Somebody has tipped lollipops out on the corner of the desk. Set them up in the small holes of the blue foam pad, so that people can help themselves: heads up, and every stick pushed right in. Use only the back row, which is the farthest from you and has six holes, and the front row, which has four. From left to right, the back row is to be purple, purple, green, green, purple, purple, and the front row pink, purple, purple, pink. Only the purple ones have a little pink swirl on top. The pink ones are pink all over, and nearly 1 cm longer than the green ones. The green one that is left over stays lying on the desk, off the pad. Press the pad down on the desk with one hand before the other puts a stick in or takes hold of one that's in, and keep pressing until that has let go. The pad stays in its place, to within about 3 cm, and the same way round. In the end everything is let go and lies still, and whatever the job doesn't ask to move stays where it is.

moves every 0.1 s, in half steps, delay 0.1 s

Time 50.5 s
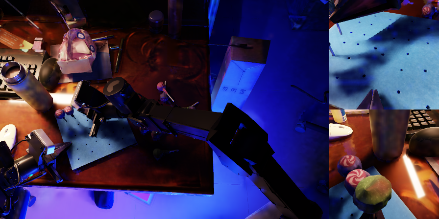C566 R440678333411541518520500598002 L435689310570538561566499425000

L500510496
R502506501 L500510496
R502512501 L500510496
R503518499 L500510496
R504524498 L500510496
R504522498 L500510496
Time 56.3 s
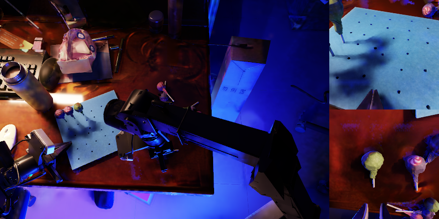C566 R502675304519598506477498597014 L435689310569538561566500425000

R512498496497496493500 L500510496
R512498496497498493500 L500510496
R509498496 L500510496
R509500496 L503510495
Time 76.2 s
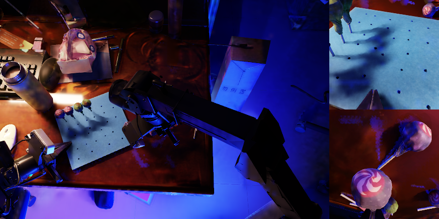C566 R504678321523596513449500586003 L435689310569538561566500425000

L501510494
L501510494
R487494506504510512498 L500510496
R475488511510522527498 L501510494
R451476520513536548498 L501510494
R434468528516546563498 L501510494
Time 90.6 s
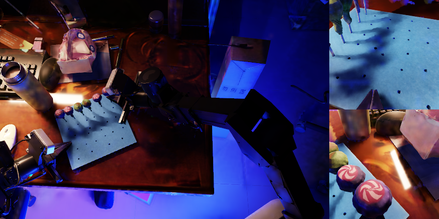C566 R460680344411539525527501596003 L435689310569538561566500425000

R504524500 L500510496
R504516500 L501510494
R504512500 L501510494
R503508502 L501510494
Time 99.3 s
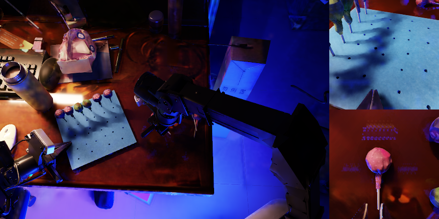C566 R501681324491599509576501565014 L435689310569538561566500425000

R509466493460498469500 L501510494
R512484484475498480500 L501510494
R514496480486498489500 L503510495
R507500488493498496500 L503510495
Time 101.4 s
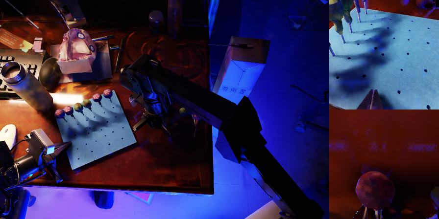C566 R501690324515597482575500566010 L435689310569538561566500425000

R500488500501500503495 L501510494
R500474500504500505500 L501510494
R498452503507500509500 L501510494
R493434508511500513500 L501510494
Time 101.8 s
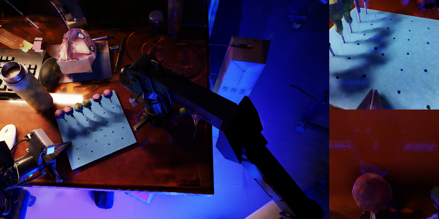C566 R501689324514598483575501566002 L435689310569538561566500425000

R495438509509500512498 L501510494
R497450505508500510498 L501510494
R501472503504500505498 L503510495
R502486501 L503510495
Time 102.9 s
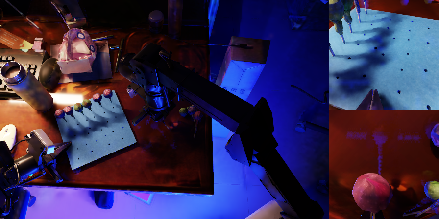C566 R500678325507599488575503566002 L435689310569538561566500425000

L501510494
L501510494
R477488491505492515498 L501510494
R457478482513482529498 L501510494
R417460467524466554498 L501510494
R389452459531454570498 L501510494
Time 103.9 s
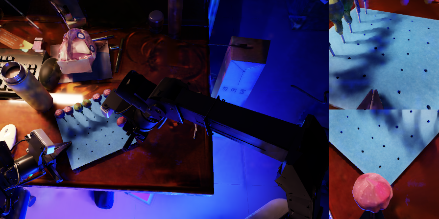C566 R477669312453588503537517591002 L435689310569538561566500425000

R358496450536450592498 L501510494
R360498449536452592498 L501510494
R378512462528464570498 L501510494
R397526473520478549498 L501510494
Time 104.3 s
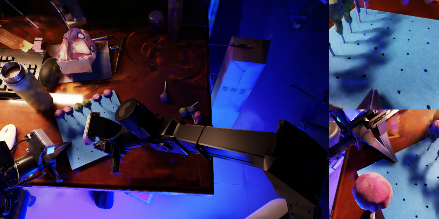C566 R454672302415553497502508600002 L435689310569538561566500425000

R424524487511490528498 L503510495
R442520496507496516498 L503510495
R467506501504498509498 L501510494
R485502502 L500510496
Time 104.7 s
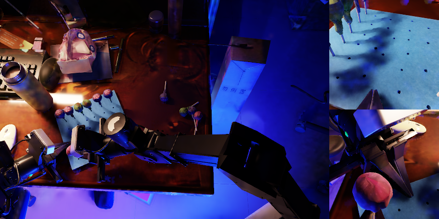C566 R442678299409541493494502600002 L435689310569538561566500425000

R492498502 L501510494
R495498501 L501510494
R495498501 L501510494
R495498501 L501512494
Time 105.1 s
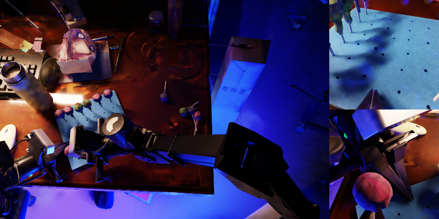C566 R441678299408540493493501600002 L435689310569538561566500425000

R496500500 L501510494
L503510495
L503510495
L501510494
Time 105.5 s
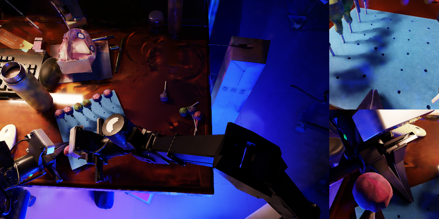C566 R441678299408539494493501600002 L435689310569538561566500425000

L501510494
L501510494
R502508501 L501510494
R503514499 L501510494
R503518499 L501510494
R503520499 L503510495
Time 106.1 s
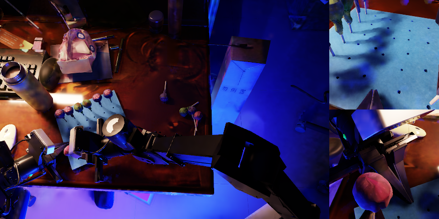C566 R440679299408538494493500600002 L435689310569538561566500425000

R503520499 L503510495
R503520499 L501510494
R503518499 L501510494
R503520499 L501510494
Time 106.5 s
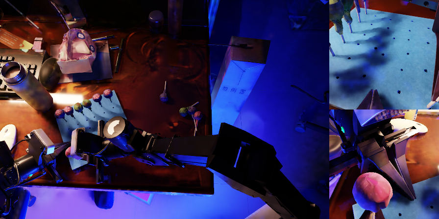C566 R440681299408538494493500600002 L435689310569538561566500425000

R503516502 L501510494
R503514502 L503510495
R504514500 L503510495
R504514500 L501510494
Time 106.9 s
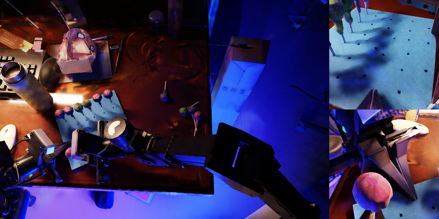C566 R440682299407537493492500600002 L434689310569538561566500425000

R504514500 L501510494
R504514500 L501510494
R504514500 L501510494
R504512500 L501510494
R506510501 L501510494
R507506500 L501510494
R507506500 L503510495
R505506499 L503510495
R505506499 L501510494
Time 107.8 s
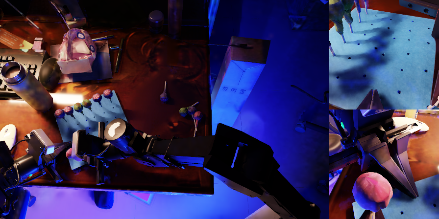C566 R440683299407537494493500600002 L435689310569538561566500425000

R505506499 L501510494
R505506499 L501510494
R505506499 L501510494
R505504499 L501510494
R504506500 L503510495
R504506500 L503510495
R504506498 L501510494
R503506499 L501510494
R503504499 L501510494
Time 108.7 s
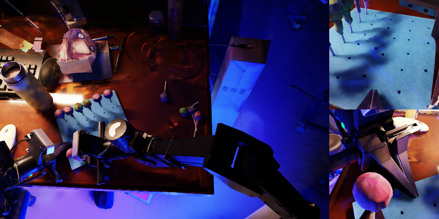C566 R440683299407537494493500600002 L435689310569538561566500425000

R503504499 L501510494
R503504499 L501510494
R503504499499500497514 L503510495
R503504499499500497513 L503510495
R501502498498500499509 L501510494
R486474501504500509500 L501510494
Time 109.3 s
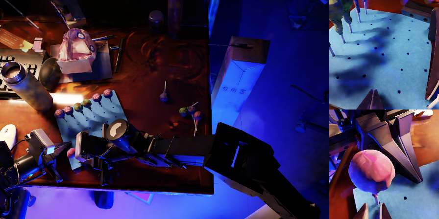C566 R443687298410543493494503600014 L435689310569538561566500425000

R485472502504500512500 L501510494
R489478503504500509500 L501510494
R515478502 L501510494
R537476504 L503510495
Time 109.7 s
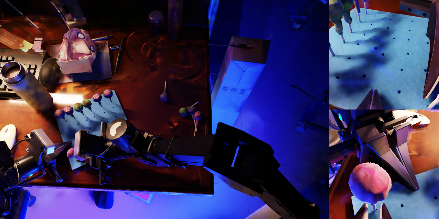C566 R442685299408540494494501600014 L435689310569538561566500425000

R561466506494504494500 L503510495
R576458513488510488500 L501510494
R598456519470526468500 L501510494
R612460523454540449500 L501510494
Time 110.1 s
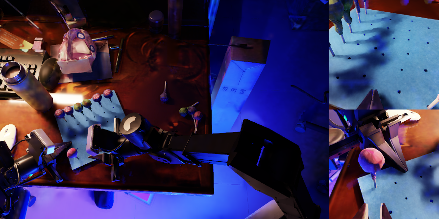C566 R454678301410544496499506600014 L435689310569538561566500425000

R624466530445554437500 L501510494
R630476529442560433500 L501510494
R636490526441566435500 L503510495
R638496522443570436500 L503510495
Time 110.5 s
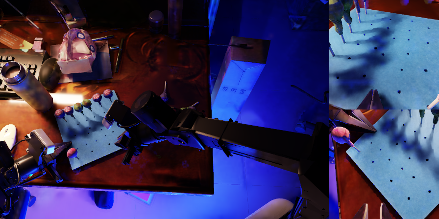C566 R474669307431572504536530588014 L435689310569538561566500425000

R634506522445578439500 L501512494
R630510520450582444500 L501510494
R629520519452586448500 L501510494
R626526519455588450500 L501510494
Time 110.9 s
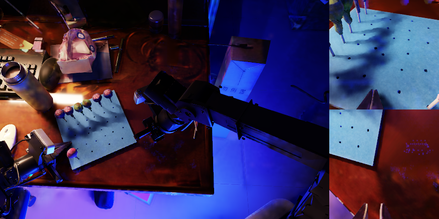C566 R497669312461592504581532549014 L435689310569538561566500425000

R621532516460588450500 L501510494
R615530515464588451500 L503510495
R594524510473572460500 L503510495
R576520506480558467500 L501510494
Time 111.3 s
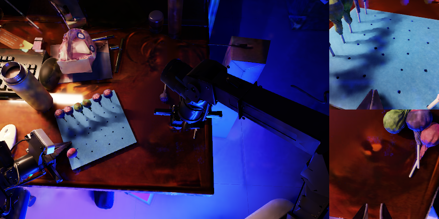C566 R516673317488599495599512494014 L435689310569538561566500425000

R542510500488532481500 L501510494
R521504496493514489500 L501510494
R511502493496504495500 L501510494
R510502492 L501510494
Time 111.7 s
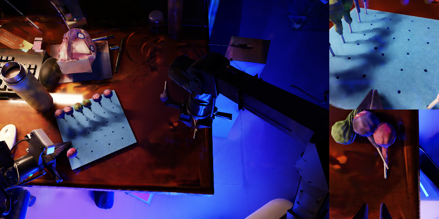C566 R523675318496599491597502474014 L435689310569538561566500425000

R510502492 L501510494
R509500493 L503510495
R508500495 L503510495
R505500496 L501510494
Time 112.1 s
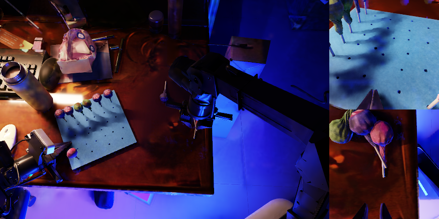C566 R523675318497599490597500474014 L435689310569538561566500425000

L501510494
L501510494
L501510494
L501510494
R504518500501498498500 L503510495
R507534500502494497500 L503510495
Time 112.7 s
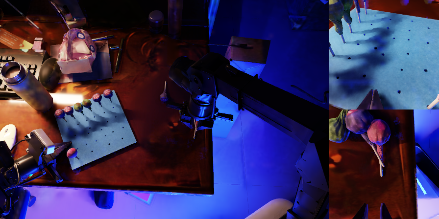C566 R524675317498599489597499474014 L435689310569538561566500425000

R506550501504494498500 L501510494
R504560505504494500500 L501510494
R499558506 L501510494
R496550507 L501510494
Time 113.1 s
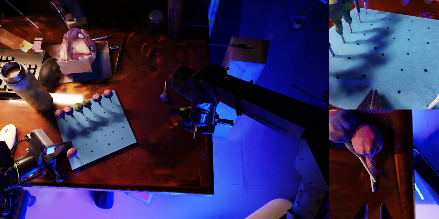C566 R526684317500599490597498476014 L435689310569538561566500425000

R494532506 L501510494
R495522504 L503510495
R498512503500498500486 L503510495
R499508502500498500486 L501510494
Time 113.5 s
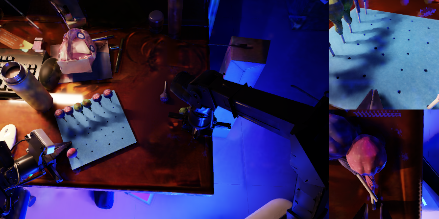C566 R526689317499600491597498476010 L435689310569538561566500425000

R505502491500498500495 L501510494
R512500484 L501510494
R517482480 L501510494
R515466479 L501510494
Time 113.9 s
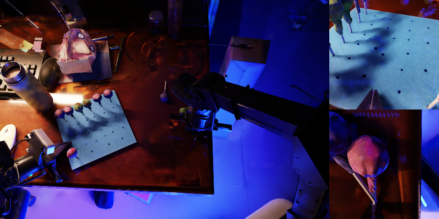C566 R527689316499600491597499476001 L435689310569538561566500425000

R483450478495490501499 L501510494
R453444474492480502499 L503510495
R431470468486474503499 L503510495
R429498462485474502499 L501510494
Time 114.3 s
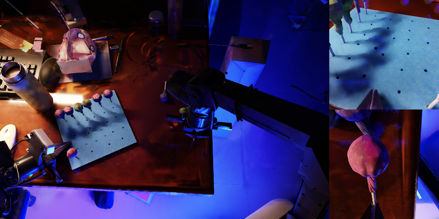C566 R522680312499599489599499484001 L435689310569538561566500425000

R434514465484476500499 L501510494
R440524471487480502500 L501510494
R445534474487482502500 L501510494
R467536485492488502500 L501510494
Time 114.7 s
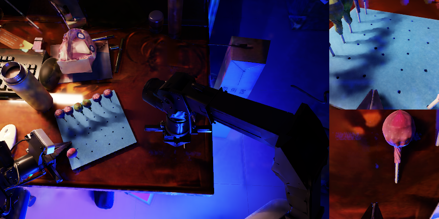C566 R510683307501598481600499498000 L435689310569538561566500425000

R484530492496494502500 L503510495
R494516499498498503515 L503510495
R496510500499500502515 L501510494
R496506500499500502512 L501510494
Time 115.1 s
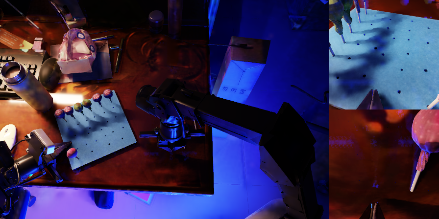C566 R507687305502598479600499502008 L435689310569538561566500425000

R498504499 L501510494
R498504499 L501510494
R497504498 L501510494
L501510494
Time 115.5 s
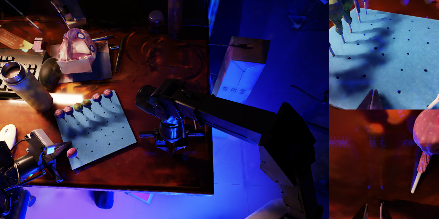C566 R507688305502598479600499502014 L435689310569538561566500425000

R499486502 L503510495
R499470506 L503510495
R499450518497500501500 L501510494
R501438522494500499500 L501510494
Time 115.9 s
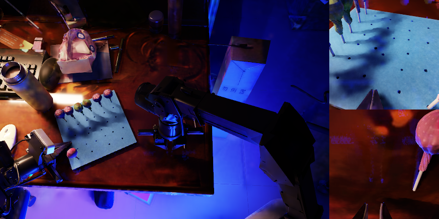C566 R506685307500598480600500501014 L435689310569538561566500425000

R502446520492498498500 L501510494
R504458512492498498500 L501510494
R505478503494498499500 L501510494
R505490499 L503510495
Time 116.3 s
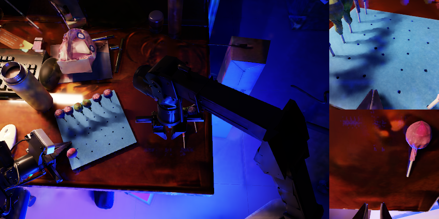C566 R506676311500597477600500501014 L435689310569538561566500425000

R502498497 L503512495
L501510494
L501510494
L501510494
L501510494
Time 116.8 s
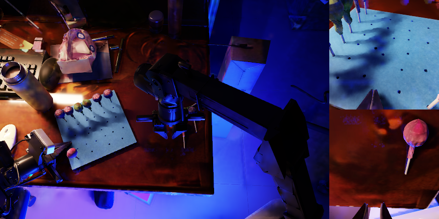C566 R506675311501597476600500502014 L435689310569538561566500425000

L501510494
L503510495
R516500508 L503510495
R530500513500498500500 L501510494
R535498516 L501510494
